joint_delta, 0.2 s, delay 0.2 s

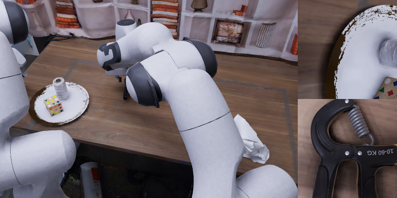R joints 42 52 -10 -79 10 130 59, 603 165 81, 0 0 -100, 26 -97 0, 77. L joints 31 35 16 -100 -31 107 107, 459 613 131, -1 -50 -87, 0 -87 50, 78. Camera -262 -118 897, 68 16 -72, 22 -97 0

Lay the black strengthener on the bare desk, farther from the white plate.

R488555508552505505499501
